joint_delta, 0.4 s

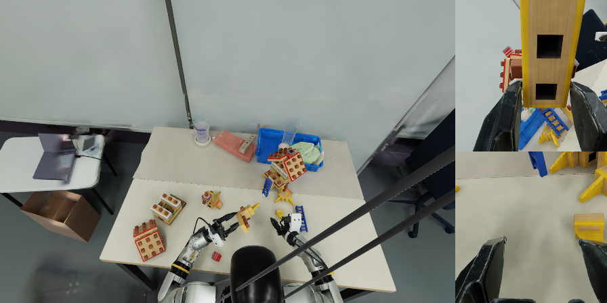R joints -2 -45 2 -20 65 35 -5, 331 -161 81, 84 35 -42, 25 -93 -28, 55. L joints -9 35 -16 -13 -9 -31 -27, 266 26 215, 43 -84 33, -57 -54 -63, 31. Camera -103 78 1016, 66 -1 -75, 2 -100 3

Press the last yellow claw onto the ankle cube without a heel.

R468509541513440520405499 L500500500500500500500469
